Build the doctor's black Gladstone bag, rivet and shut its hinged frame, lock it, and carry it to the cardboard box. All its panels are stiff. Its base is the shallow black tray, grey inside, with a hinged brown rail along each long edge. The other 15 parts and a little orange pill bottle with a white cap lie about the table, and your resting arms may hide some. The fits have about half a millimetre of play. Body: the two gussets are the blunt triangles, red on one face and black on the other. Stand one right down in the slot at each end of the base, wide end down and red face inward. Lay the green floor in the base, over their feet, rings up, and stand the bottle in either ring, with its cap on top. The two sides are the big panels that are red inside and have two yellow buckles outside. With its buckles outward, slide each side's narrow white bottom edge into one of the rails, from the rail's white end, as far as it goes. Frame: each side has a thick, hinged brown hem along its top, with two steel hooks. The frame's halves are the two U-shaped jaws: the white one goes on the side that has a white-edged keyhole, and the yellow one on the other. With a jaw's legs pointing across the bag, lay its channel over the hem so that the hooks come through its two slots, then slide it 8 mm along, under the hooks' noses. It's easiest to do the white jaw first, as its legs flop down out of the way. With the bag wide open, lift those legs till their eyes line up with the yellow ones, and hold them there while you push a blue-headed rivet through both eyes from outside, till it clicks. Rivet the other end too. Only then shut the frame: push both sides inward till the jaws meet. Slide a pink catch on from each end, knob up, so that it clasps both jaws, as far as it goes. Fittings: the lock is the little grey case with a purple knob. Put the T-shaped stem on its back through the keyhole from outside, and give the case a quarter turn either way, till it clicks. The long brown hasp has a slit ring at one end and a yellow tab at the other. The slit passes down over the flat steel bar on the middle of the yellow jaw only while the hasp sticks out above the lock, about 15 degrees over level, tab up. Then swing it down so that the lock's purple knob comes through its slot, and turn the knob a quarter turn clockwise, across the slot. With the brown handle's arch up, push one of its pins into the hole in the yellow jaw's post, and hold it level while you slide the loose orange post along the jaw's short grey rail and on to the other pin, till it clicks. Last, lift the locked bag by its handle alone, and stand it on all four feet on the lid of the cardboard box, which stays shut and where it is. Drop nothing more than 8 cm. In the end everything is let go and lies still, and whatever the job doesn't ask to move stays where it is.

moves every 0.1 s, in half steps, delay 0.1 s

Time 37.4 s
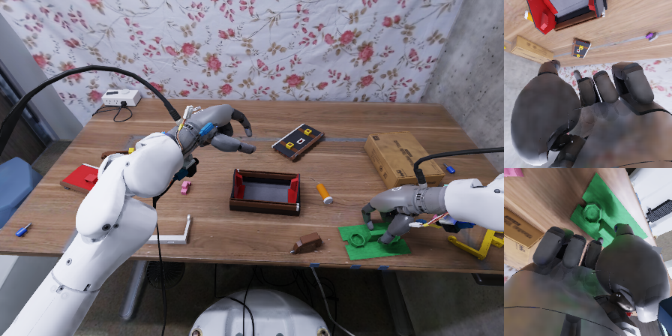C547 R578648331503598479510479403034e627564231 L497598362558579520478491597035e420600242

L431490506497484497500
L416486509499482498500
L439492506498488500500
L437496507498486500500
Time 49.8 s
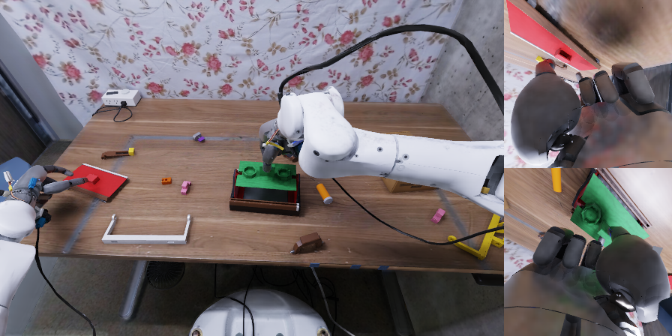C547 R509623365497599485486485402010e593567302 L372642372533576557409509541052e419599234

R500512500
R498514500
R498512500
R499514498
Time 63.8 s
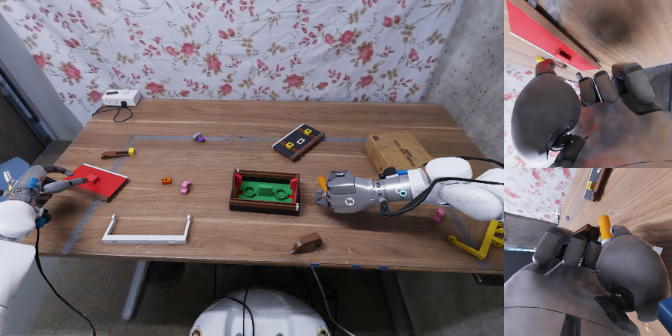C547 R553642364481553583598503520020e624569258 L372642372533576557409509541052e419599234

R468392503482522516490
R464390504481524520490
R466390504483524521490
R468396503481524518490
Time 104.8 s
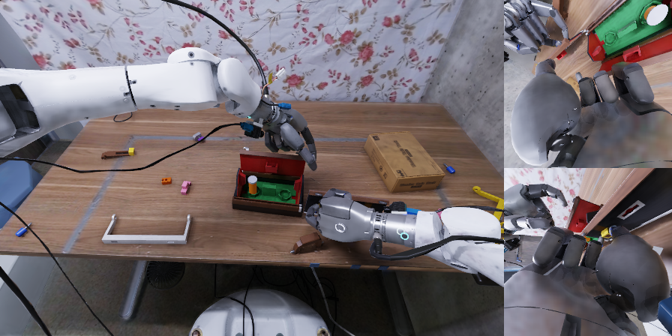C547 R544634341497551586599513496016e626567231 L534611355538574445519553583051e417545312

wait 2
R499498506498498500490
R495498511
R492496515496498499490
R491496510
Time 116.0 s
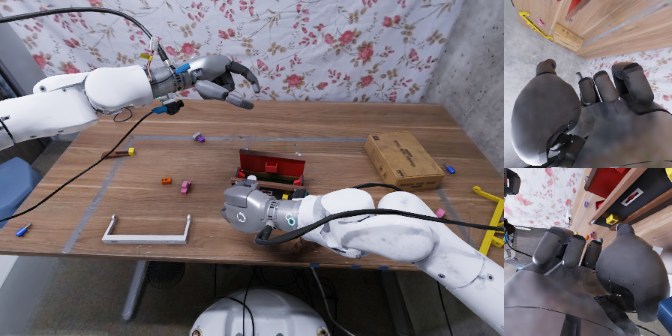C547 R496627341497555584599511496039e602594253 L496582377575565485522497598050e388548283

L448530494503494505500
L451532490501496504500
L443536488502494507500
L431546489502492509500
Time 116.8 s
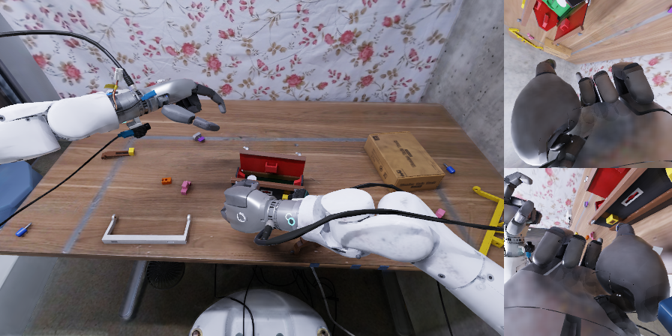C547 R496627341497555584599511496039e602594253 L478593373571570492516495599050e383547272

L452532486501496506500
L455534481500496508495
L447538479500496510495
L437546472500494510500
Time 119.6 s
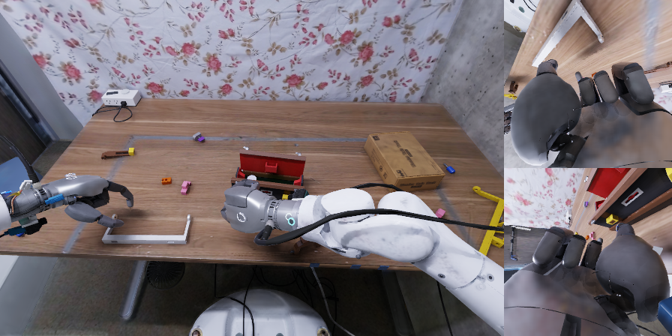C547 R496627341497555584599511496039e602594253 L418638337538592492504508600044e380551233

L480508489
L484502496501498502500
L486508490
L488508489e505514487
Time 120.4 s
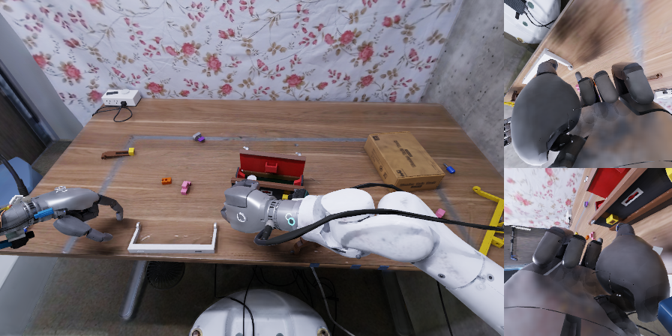C547 R496627341497555584599511496039e602594253 L412642332534593490502510600044e382557227

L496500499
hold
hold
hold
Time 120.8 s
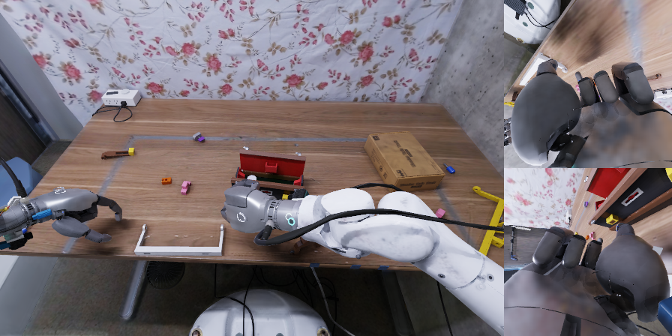C547 R496627341497555584599511496039e602594253 L412642331534593490502509600044e382558227

L527500490499500494500
L555500478501498488500
L569502471499500485500
L549504477498500489500
L539502485500500492500
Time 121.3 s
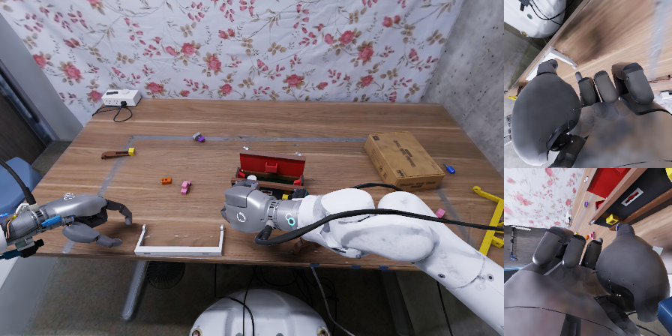C547 R496627341497555584599511496039e602594253 L420643328541591491502509600044e384559223

L536500486500498492500
L537500484500500492500
L532502487500500492500
L525502490499500494500
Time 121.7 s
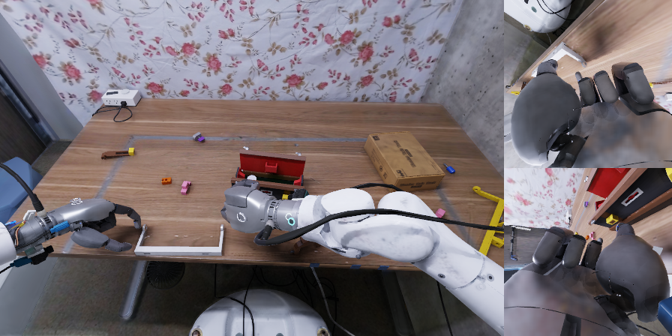C547 R496627341497555584599511496039e602594253 L426643325545589491502509600044e385560221

L522500493
L518498494501500496500
L518500492
L518502492499500496500
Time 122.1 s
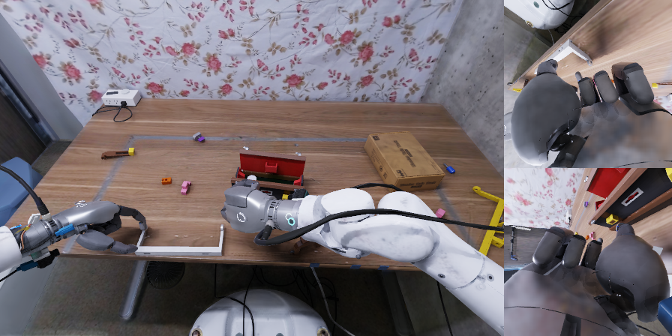C547 R496627341497555584599511496039e602594253 L430643324548587491502509600044e385561219

L518500492
L511500497
L507500498
hold
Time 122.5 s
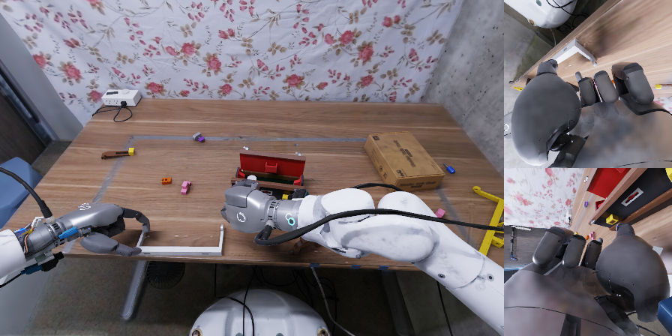C547 R496627341497555584599511496039e602594253 L432643323549587491502509600044e386562218

hold
L513514499500500498500
L521526497
L521530497499500498500
L516522502
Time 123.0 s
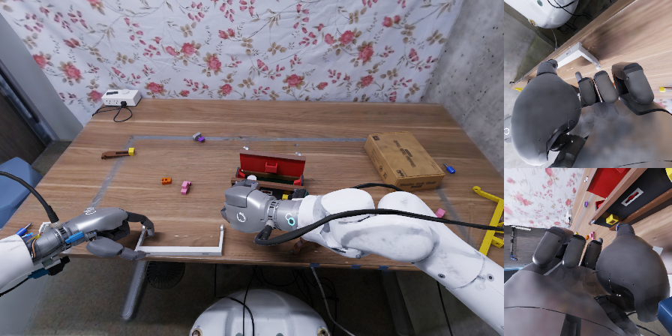C547 R496627341497555584599511496039e602594253 L435646322550586491502510600044e386563219

L512518503
L512514503
L510512502
L507510504
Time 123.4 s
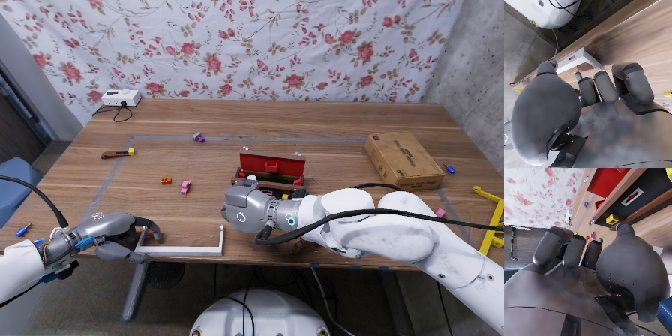C547 R496627341497555584599511496039e602594253 L438650322550586490502510599044e387566219

L505510503
L505512503
L505510503
L503504503500500498460
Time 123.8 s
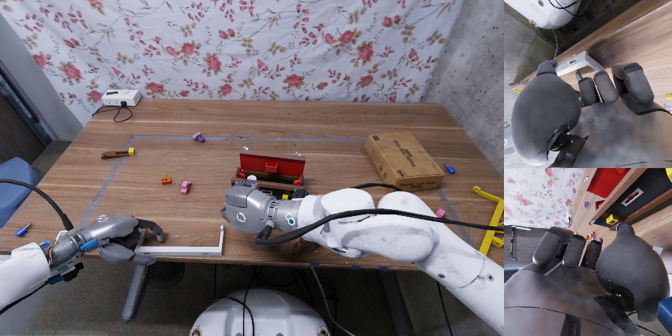C547 R496627341497555584599511496039e602594253 L439653321550586490502510599044e388567220

L501500504500500498460
L499498504500500500486
L499498504500500500491
L500498502500500500491
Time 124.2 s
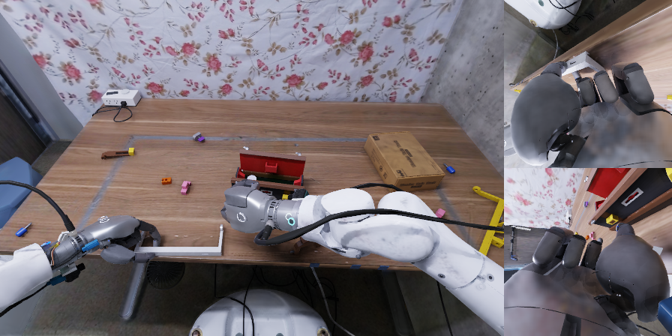C547 R496627341497555584599511496039e601595254 L439653322551586490502510599012e388567220

L501498502500500500491
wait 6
R498462526492506506500 L500470502
R494422550483514512500 L500440502
R491400570486516515500 L496442524501496496491
R489408569490514514500 L495464540498490493491
R490424559488512514500 L494474552496488493491
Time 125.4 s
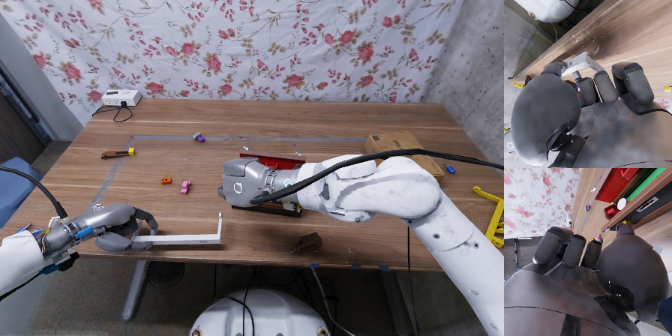C547 R495616347499564577598517487039e593597261 L439644325553584491500510599012e387564219

R492450541494508509500e482490547 L497480538497492495491
R490452541493508511500e490484549 L501480546498492493491
R490456541487510511500 L501482558494488490491
R484444550484512515500 L499478574495486488491
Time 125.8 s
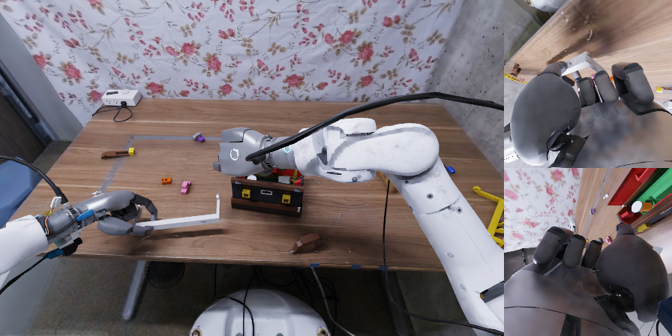C547 R493607354499570571595523479039e587596271 L438640334558581492493515599012e387566223

R489456536491508510500 L498484551498490493491
R486462534491506510500e488482540 L502480550496492491491
R481466535485508513500e485478544 L504476559491490486491
R479460544484510515500 L505468575489488485491
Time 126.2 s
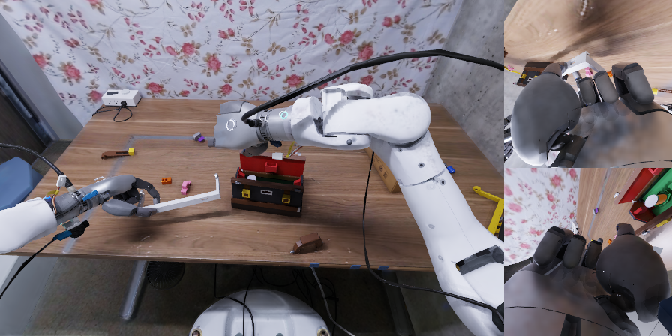C547 R490599361496577564592528471039e582594279 L439637344565576493487520597012e387569229

R484470531492506508500 L502476552496492491491
R481478526489504510500 L509470547495494488491
R475480527484504515500 L514468553488492483491
R472478532482506516500 L517460568488492481491
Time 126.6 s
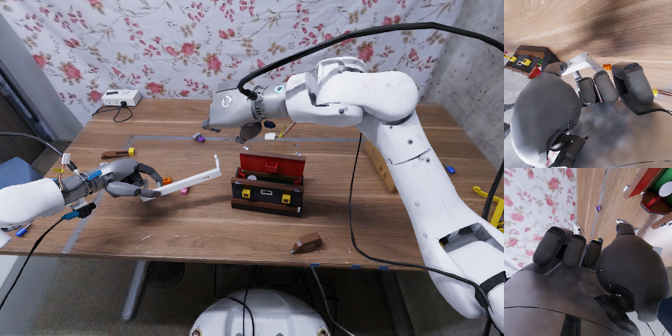C547 R486594366492582557588532465039e578591285 L440632354572569492483529594012e388572237

R468482531481506518500 L521450567490494481491
R466486531481504518500 L526446564489494479491
R467492527481504518500 L527444558489496479491
R466496523481502518500 L529444552488498481491
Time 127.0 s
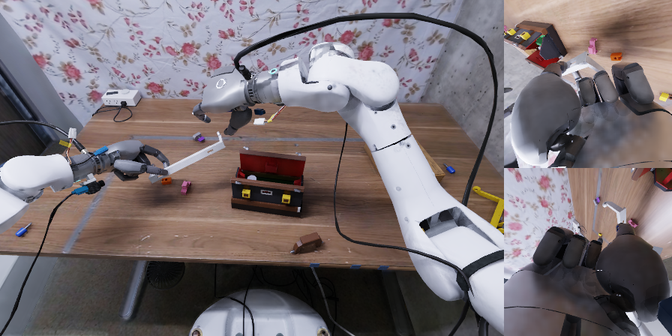C547 R479592372483588544582538456039e572589290 L445623367582556488484542589012e390575247

R467502517482502516500 L529444544490500481491
R472504516485502513500 L526448537492500484491
R476502513489500512500 L520460529493500486491
R484500508494500507500 L512476519496500493491
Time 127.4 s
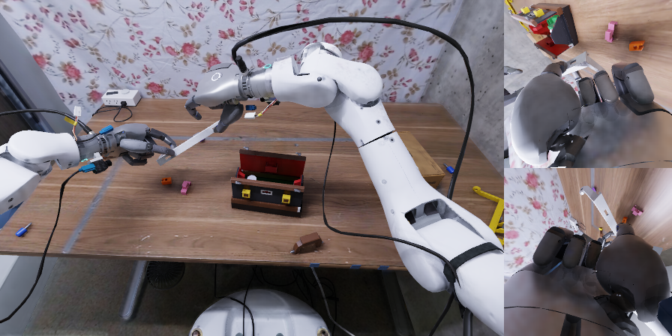C547 R473593374474590534578541452039e568588292 L450613373588545484490550586012e392576254

R486506507492500506500 L504490509
R482508506490500508500 L501498504
R482510506490500508500
R484506506492500506500
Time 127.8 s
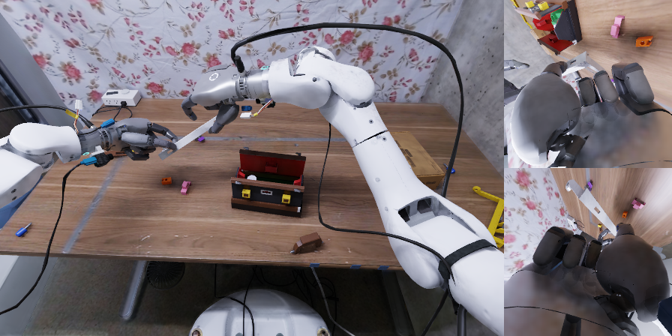C547 R471595375471591530576541450039e566588293 L450612375588544484490551586012e392576256

R485506505494498507500
R485506505494498507500
R487508503494500507500
R487506503495500505500
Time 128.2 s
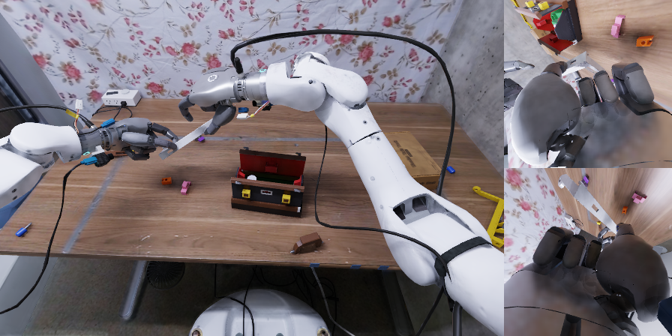C547 R468596376466591525574542448039e565587293 L450612375588544484490551586012e392576257

R491504502
hold
R500496502
hold
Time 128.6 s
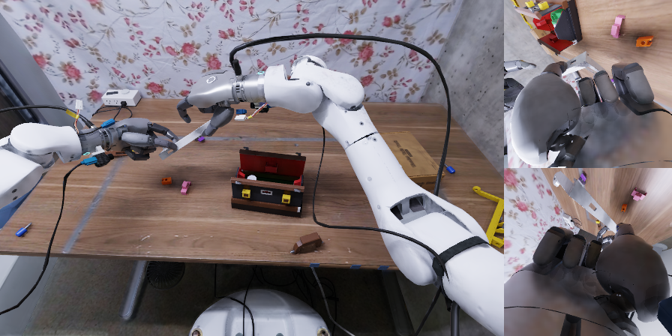C547 R467597376465591524574542448039e564587293 L450612375588544484490551586012e392576257

hold
hold
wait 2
R494516507500498502500
R491530512501496504500
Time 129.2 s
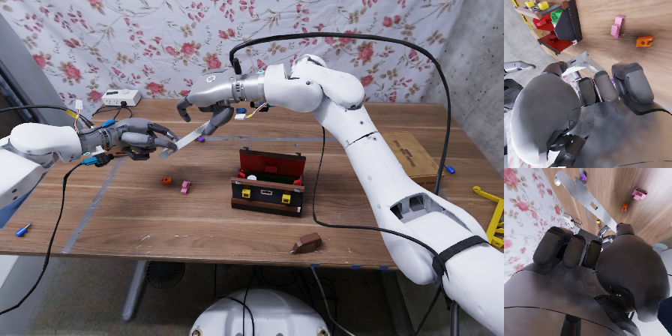C547 R466597376464590524574543448039e564587294 L450612375588544484490551586012e392576257

R493536511
R496530509500498500500
R494522507
R497520505
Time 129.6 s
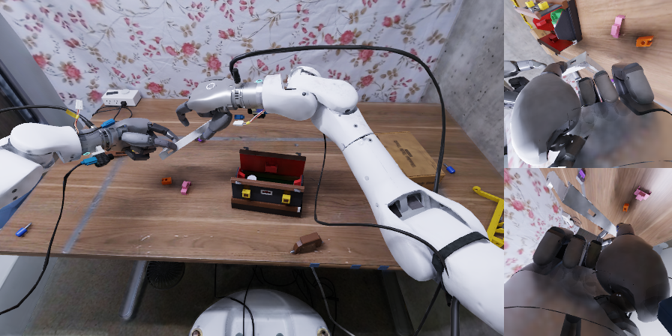C547 R465602379462589523574545449039e564586295 L450612375588544484490551586012e392576257

R497514503502498500500
R497514503
R497516503
R497518503
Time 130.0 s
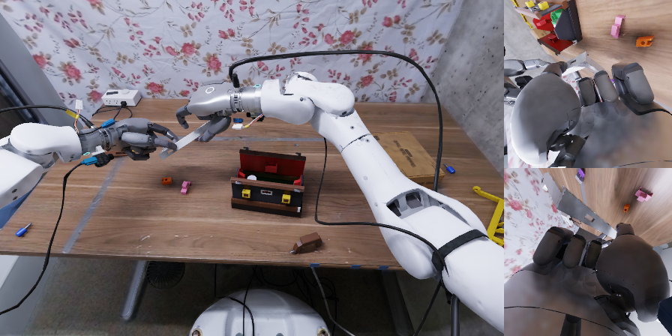C547 R463605379461589524574546450039e564586295 L450612375588544484490551586012e392576257

R497512503
R498506501500500498460
R500502500500500500460
R500502500500500500486
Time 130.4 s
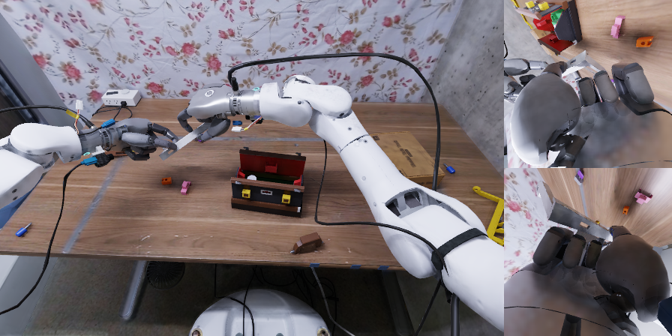C547 R463606380461589524574546450016e564585295 L451612374588544484490551585012e392576257

R500502500500500500487
R500502500500500498487
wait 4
L500500500500500500528
L500500500500500500528
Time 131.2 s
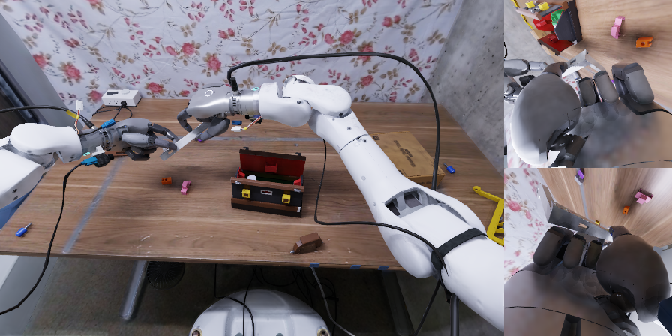C547 R463606380461589524574545450016e564585295 L451613374588544484490551585013e392576257

L500500500500500500519
hold
hold
hold
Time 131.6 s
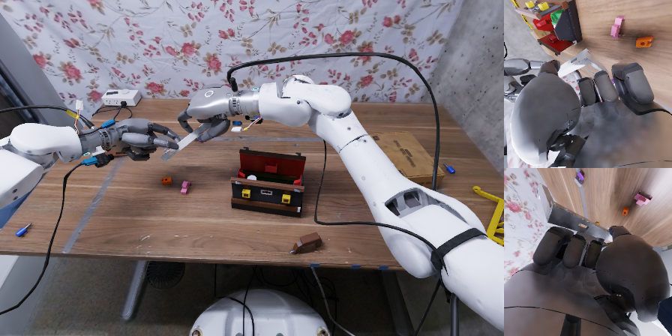C547 R463607380462589524574545450016e563585295 L451612374588544484490551585033e392576257

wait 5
L479490503
L459480507
L441472513
L435468513
R523504481500508508490 L458480511
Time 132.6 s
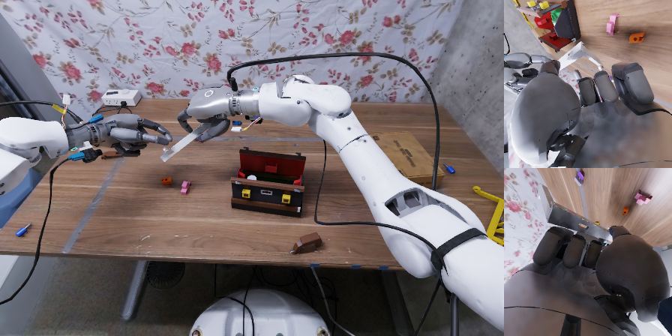C547 R463607380462589524574545450016e564586294 L443609376588544484491551585033e391574258

R546508462501518515490 L482492506
R556524454499520514490
R556534446497520514490
R558528446498522516490
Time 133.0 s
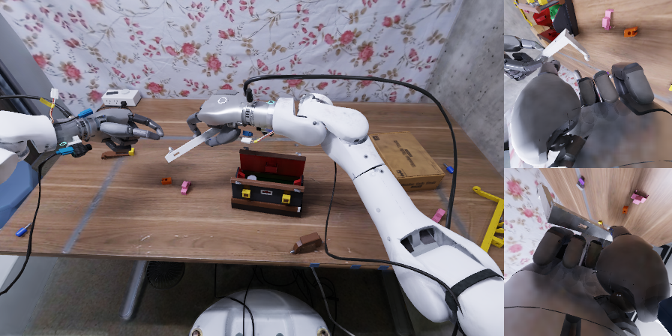C547 R471607373456585530563553443016e569596279 L439607377588544485490551586033e390573258

R555526450499520514490
R556528448497520514490
R558524448498522516490
R553526451497520514490
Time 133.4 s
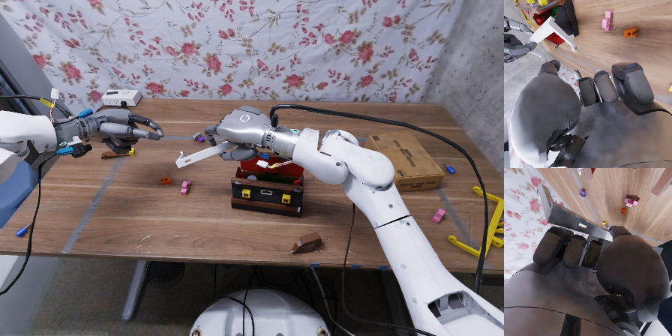C547 R480608365451580536550559437016e572603261 L440607377588544484490551586033e390573258

R553530449497520512490
R556524448499522514490
R553524449497520514490e517500393
R554528447497520514490e517492395
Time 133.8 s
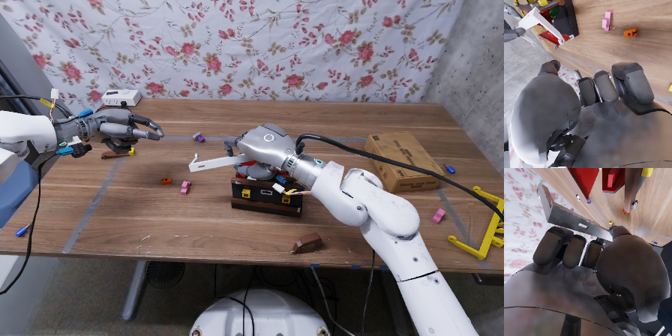C547 R491611356449574544532564430016e575606238 L440607377588544484490551586033e390573258

R556526446499520514490
R551526449497518512490
R548528456495518511490
R543522465497516512490
